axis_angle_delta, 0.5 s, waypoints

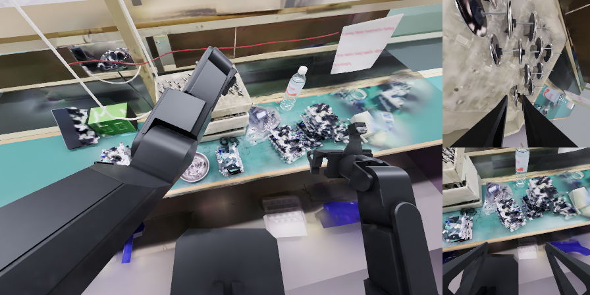R 445 -284 209, 70 0 -71, 0 -100 -1, 99. L 734 1 206, 44 -29 -85, 62 -59 52, 25. Base. Camera 219 24 647, 50 1 -87, 0 -100 -1

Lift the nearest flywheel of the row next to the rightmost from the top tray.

right position: 0.0 0.0 0.0; rotation: 0.96 0.04 0.27 0.1; gripper: 6.6
left position: 0.1 -0.1 0.0; rotation: -0.04 -0.81 -0.58 0.4; gripper: 0.0
